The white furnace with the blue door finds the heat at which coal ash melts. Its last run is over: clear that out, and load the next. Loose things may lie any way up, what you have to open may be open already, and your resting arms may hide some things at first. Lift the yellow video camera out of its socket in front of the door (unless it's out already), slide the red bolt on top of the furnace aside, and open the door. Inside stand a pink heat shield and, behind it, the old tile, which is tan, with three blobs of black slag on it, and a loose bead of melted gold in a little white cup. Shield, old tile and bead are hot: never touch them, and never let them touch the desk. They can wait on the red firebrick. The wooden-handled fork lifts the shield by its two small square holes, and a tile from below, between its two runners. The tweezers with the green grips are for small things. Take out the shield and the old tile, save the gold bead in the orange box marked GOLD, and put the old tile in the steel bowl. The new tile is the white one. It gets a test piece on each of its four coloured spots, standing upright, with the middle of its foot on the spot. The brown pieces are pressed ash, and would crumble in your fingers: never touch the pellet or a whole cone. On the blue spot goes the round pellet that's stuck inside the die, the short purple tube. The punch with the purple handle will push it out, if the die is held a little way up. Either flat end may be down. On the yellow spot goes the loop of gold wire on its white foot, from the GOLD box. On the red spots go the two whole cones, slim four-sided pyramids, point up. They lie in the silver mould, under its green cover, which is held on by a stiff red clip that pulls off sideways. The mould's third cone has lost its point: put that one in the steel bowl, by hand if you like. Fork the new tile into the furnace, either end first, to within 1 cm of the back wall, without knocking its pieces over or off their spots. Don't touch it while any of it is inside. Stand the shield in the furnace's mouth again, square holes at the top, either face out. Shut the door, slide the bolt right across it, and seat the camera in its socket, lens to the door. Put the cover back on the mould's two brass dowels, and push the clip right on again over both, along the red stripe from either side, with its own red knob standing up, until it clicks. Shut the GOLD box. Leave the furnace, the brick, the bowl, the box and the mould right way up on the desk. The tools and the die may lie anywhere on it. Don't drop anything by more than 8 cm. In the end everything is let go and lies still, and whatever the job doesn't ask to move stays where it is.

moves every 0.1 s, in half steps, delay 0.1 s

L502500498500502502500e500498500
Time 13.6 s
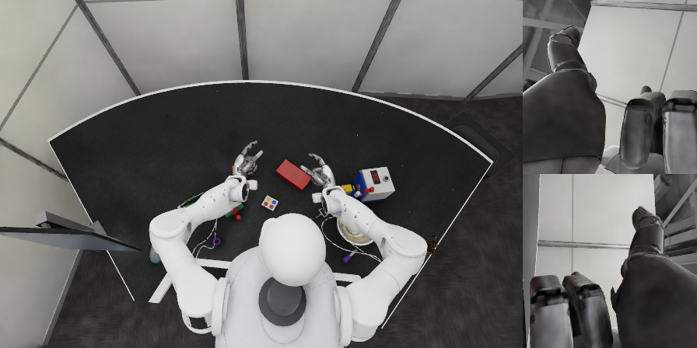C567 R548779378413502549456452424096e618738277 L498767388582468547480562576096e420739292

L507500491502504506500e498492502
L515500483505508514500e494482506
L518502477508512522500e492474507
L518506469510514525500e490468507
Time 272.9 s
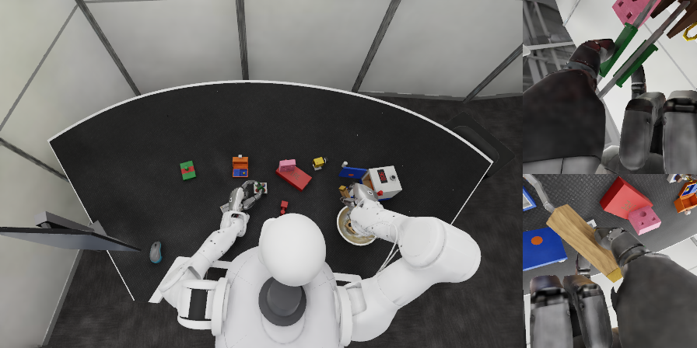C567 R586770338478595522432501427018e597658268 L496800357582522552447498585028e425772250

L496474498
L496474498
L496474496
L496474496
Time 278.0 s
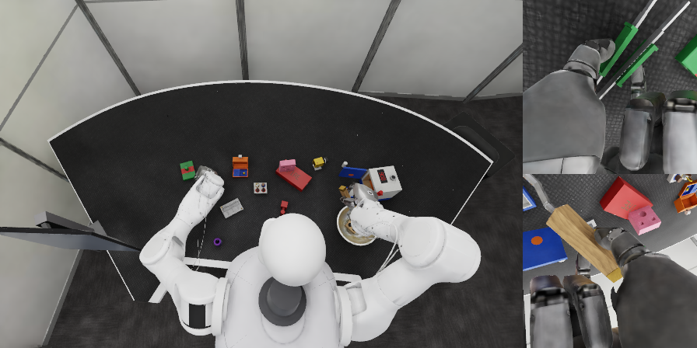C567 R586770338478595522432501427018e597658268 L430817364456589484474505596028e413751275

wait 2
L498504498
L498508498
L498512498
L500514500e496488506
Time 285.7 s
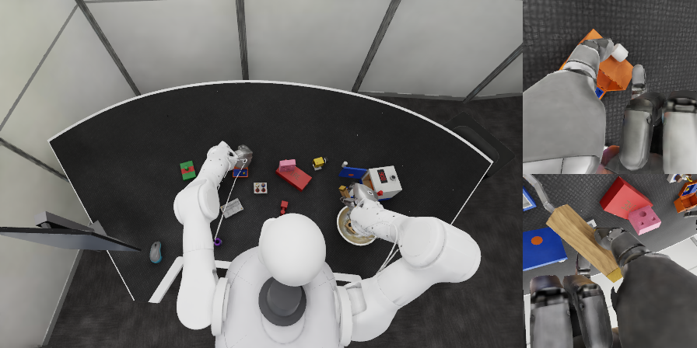C567 R586770338478595522432501427018e597658268 L472805401485569570599510511032e449715310

L499522510e520534499
L498528506e522540498
L501526508
L500518502498500500474
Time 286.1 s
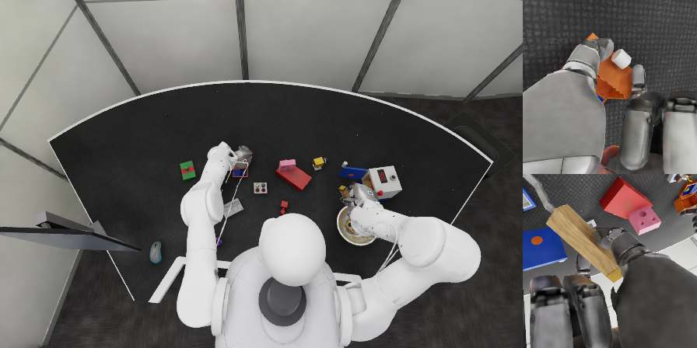C567 R586770338478595522432501427018e597658268 L471810403485569571599510511032e451721309

L502508498498500500474
L500502498500500500495
L498502498500500502495
L498502500500500502495
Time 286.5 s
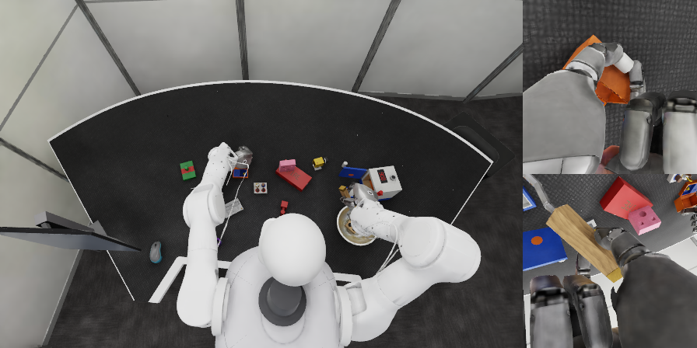C567 R586770338478595522432501427018e597658268 L472811403485569570599510511014e452723309

L497494490
L499486480
L499484488
L499486488
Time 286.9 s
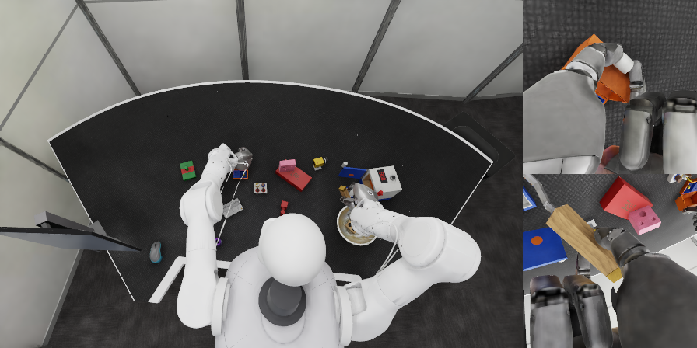C567 R586770338478595522432501427018e597658268 L472810401485570570599511510014e451718310

L499486480
L497488484
L497490482
L498490476
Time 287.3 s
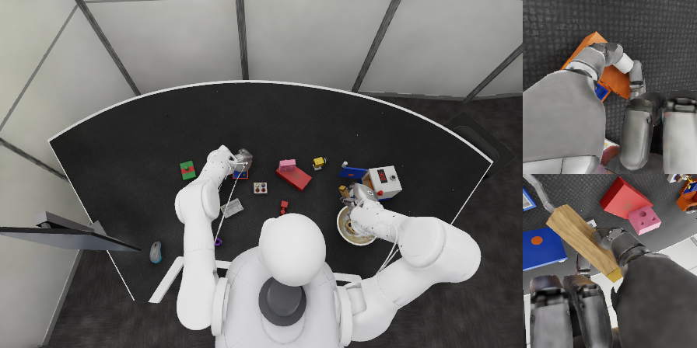C567 R586770338478595522432501427018e597658268 L472807397485570570599510510014e450711310

L499494482e512472501
L499496482e518476501
L502498476
L501498480
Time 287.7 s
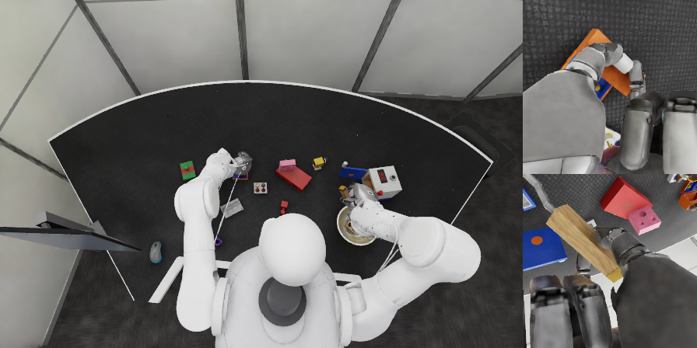C567 R586770338478595522432501427018e597658268 L471806393485569570599510511014e451705310

L498502478
L498506474
L498506478e512486499
L498510476e514490501
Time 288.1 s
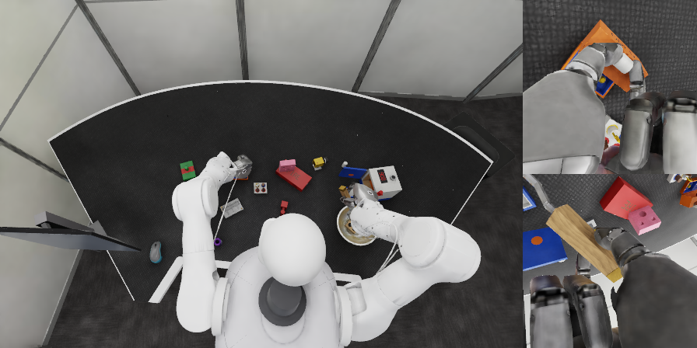C567 R586770338478595522432501427018e597658268 L471806389485569571599510511014e450701310

L500512472
L500512476
L500518474
L500524468
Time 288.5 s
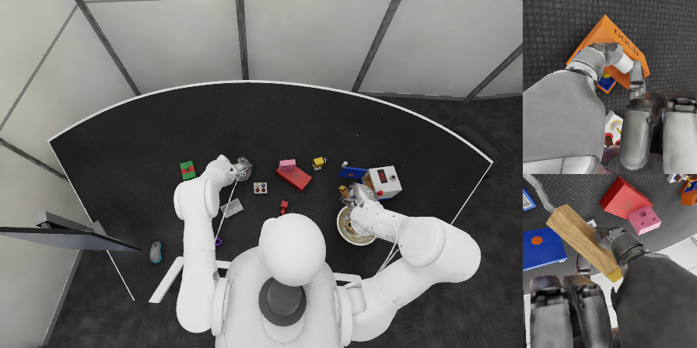C567 R586770338478595522432501427018e597658268 L471806386485568572599509512014e452699309

L500524470494502502490
L500530470494504502490
L500538466494504502490
L498540470
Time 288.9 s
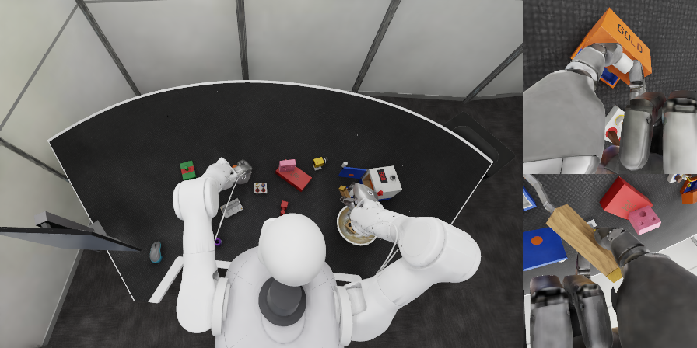C567 R586770338478595522432501427018e597658268 L472807382485568572599509512014e452698309

L499540480
L500500500500500500490
L500500500500500500490
hold
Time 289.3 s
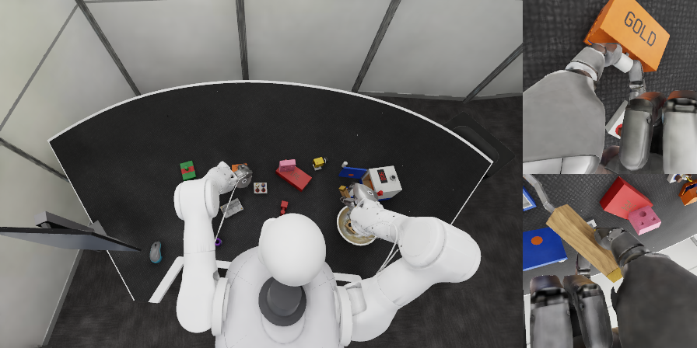C567 R586770338478595522432501427018e597658268 L472810380486569571599509511013e452700309

L500506496
hold
hold
L500500500500500500514
hold
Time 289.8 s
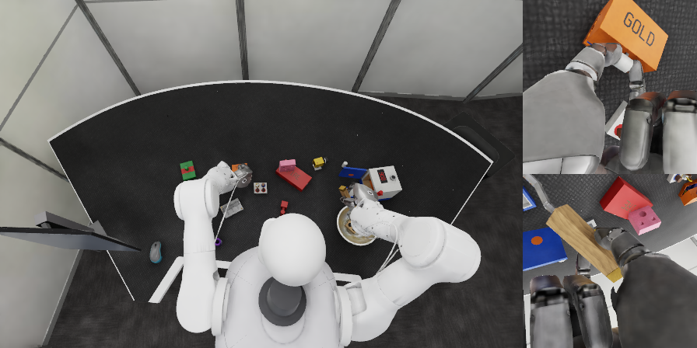C567 R586770338478595522432501427018e597658268 L472811380486569571599509511013e452700309

L500500500500500500496
L500500500500500500490
hold
hold
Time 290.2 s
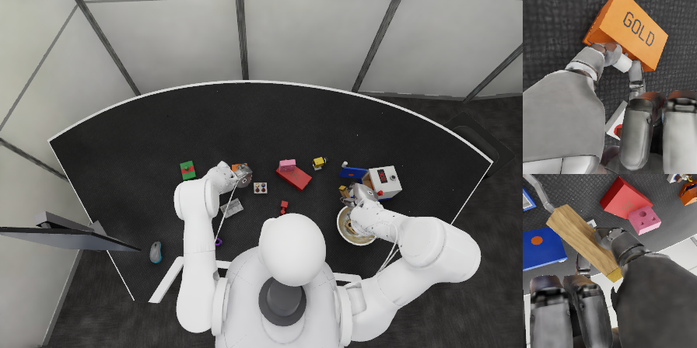C567 R586770338478595522432501427018e597658268 L472811380486569571599509511014e452700309

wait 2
L500504494
L501510490
L501512490
L501516488
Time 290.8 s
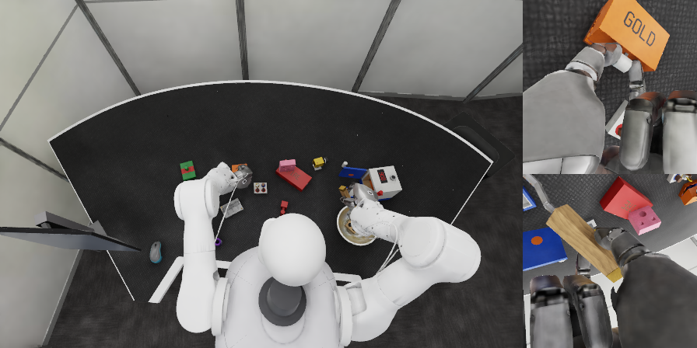C567 R586770338478595522432501427018e597658268 L472811379486569571599509511014e452700310

L501518486
L501520486
L501512490
L502506494
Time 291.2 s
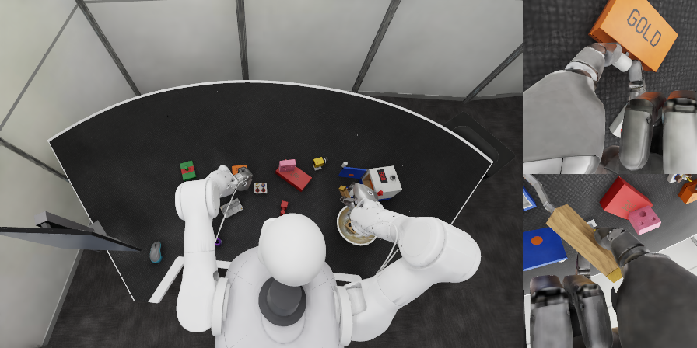C567 R586770338478595522432501427018e597658268 L472814377486569571599509511014e452701310

L502504496500500500520
L500504496500500500520
L500502500500500500510
hold
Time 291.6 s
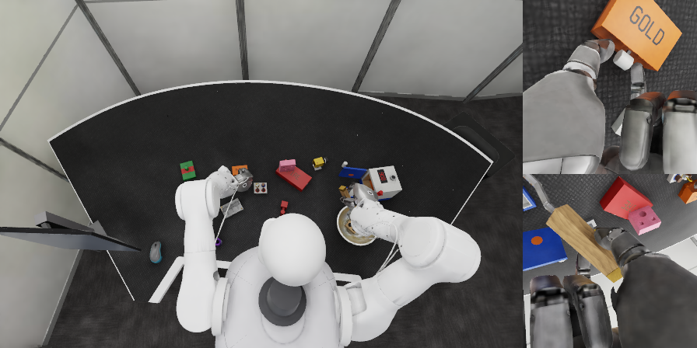C567 R586770338478595522432501427018e597658268 L472815377486569571599509511028e452702310

hold
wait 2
L503492492
L505482482
L503478484
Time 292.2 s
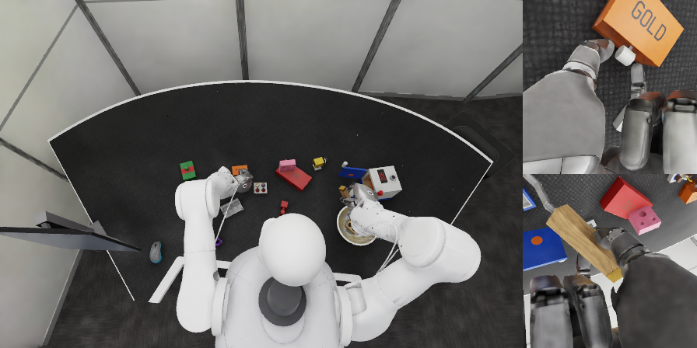C567 R586770338478595522432501427018e597658268 L473814375486569571599509511029e452700310

L503478484
L503478484
L503478484
L503480482e483476493
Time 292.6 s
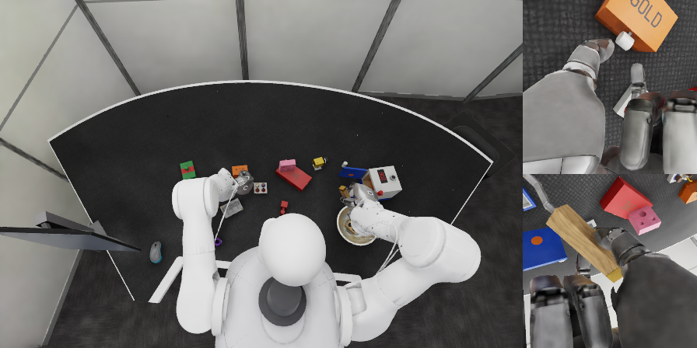C567 R586770338478595522432501427018e597658268 L474810371486569571599509511029e452695308

L501484486e481482493
L500492496
hold
hold
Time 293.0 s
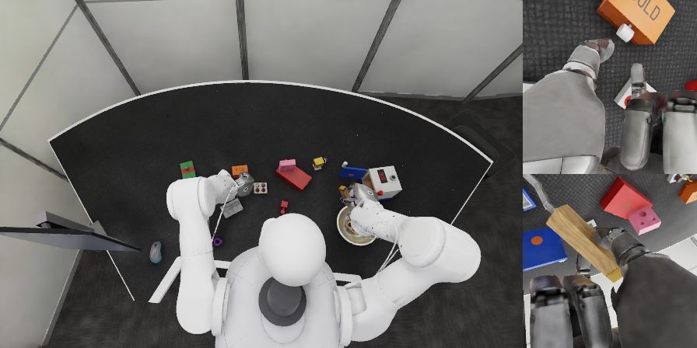C567 R586770338478595522432501427018e597658268 L474807368486569571599509511029e449692307

hold
L504502494493496492500e486502499
L520502474478486472500e454510495
L541492459464478446500e417518486
L553466460463476428500e396526475
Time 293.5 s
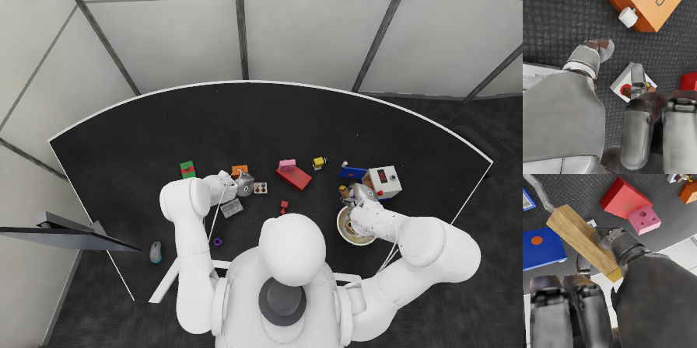C567 R586770338478595522432501427018e597658268 L480807363496581558597490520029e440694305

L550436476468480424500e395528465
L532422494479486433500e411524464
L514440503493490456500e444516474
L502476504499496484500e477506488
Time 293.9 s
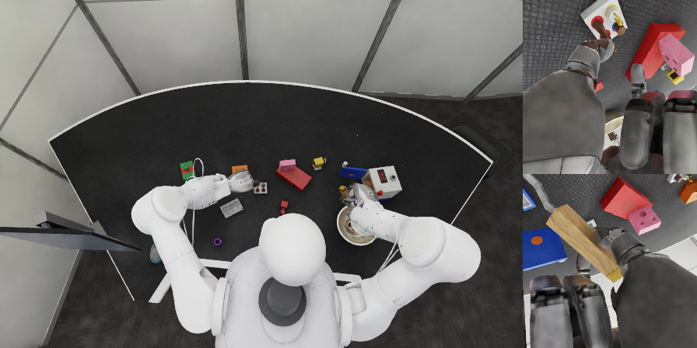C567 R586770338478595522432501427018e597658268 L487795360528584546582454534029e424698301

L500496500
hold
hold
hold
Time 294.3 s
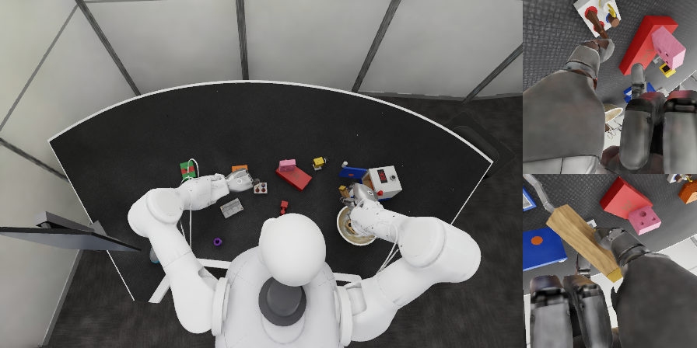C567 R586770338478595522432501427018e596658268 L487793361531583546580451535029e422699299

hold
R492502501500496498490e498500502
R472506502498484494490e491502511
R444512504495470490490e481504519
R418518502493458484490e472506530
R397524495493448480490e465508537
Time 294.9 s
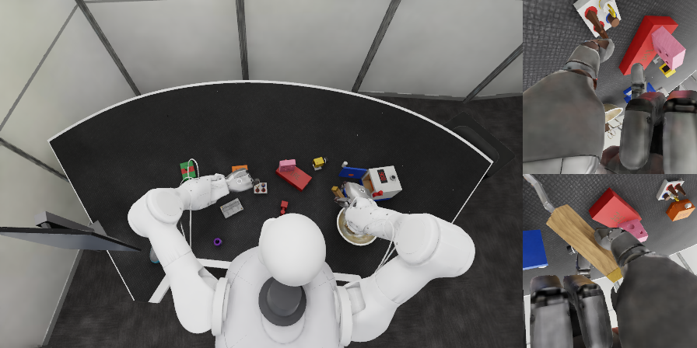C567 R577772338480597516445503416018e593659271 L487793361531583546580451535029e422699299

R383528488494442478490e459512541
R370532481496436476490e455518543
R360532474500430476490e451522546
R357530464502430478490e451524544
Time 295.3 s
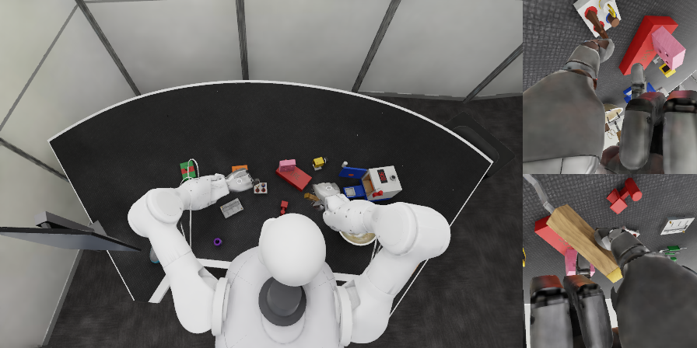C567 R551778335492599507490506401018e585662280 L487793361531583546580451535029e422699299

R356528456507430481490e451528540
R360522450509432487490e451528538
R368516447511440491490e454528531
R382510450514450495490e460526527
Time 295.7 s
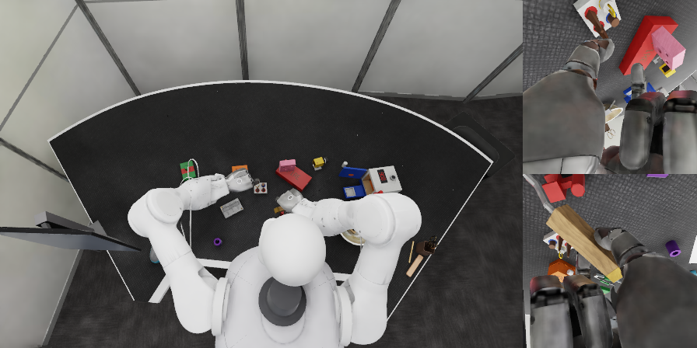C567 R520783326500599511541510409018e574667288 L487793361531583546580451535029e422699299

R400504453512458499490e467524520
R427500463508468501490e477516514
R458498479504482502490e486510507
R485500493e496504502
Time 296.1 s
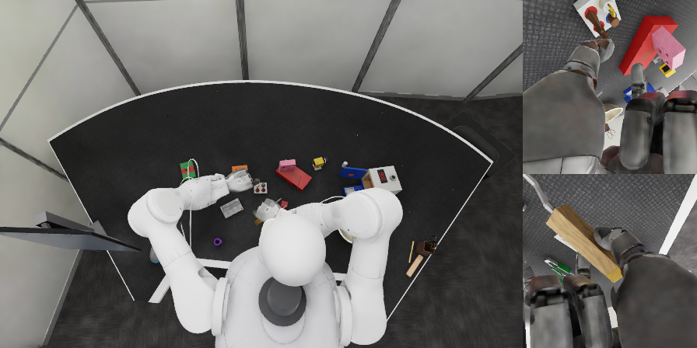C567 R501783317497598518565516425018e568672292 L487793361531583546580451535029e422699299

hold
hold
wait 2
R500502498502498498490e498502500
R498508496502492498490e500506504
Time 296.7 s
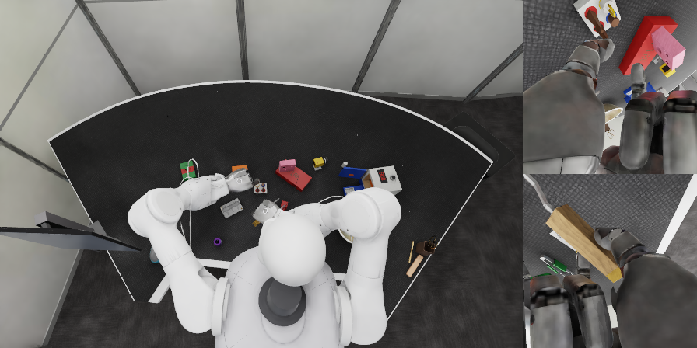C567 R500783317497598519566517427018e568672293 L487793361531583546580451535029e422699299

R495516492502484496490e505516510
R495524488504478494490e507524516
R493530484505472492490e507530520
R495534484507466489490e510536521
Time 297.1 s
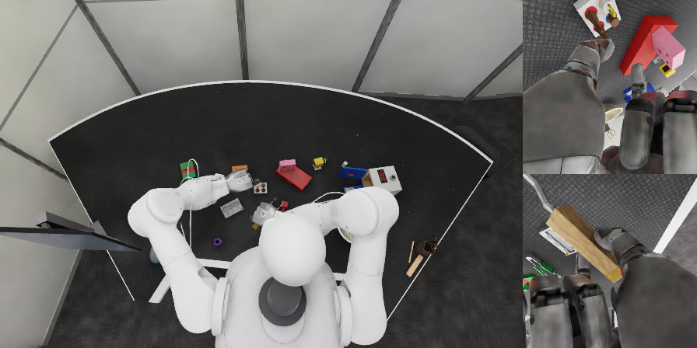C567 R499788314498598522578515439018e569677296 L487793361531583546580451535029e422699299

R497538486509464489490e510542521
R499544486511464489490e510546521
R499546488513464489490e510550521
R501546490513464489490e511552519
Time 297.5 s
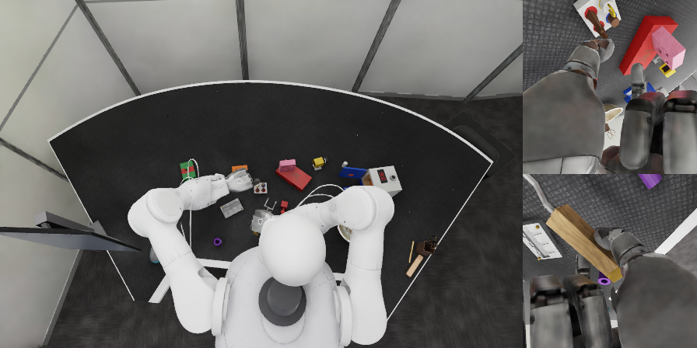C567 R499796312499596528591513461018e570685299 L487793361531583546580451535029e422699299

R505546492515464487490e511550517
R506546496517466489490e509550515
R506544500517472491490e509548511
R506540500517474491490e509546509
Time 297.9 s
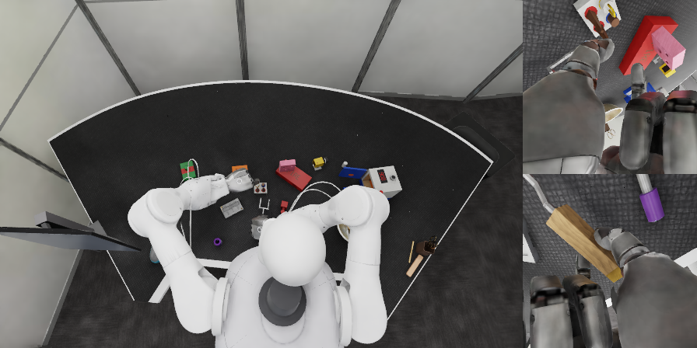C567 R499806311498592539599508487018e573696303 L487793361531583546580451535029e422699299

R504534500515478491490e509538507
R504526502512484493490e506530504
R504518502510488495490e504522502
R502512502506492498490e502514502
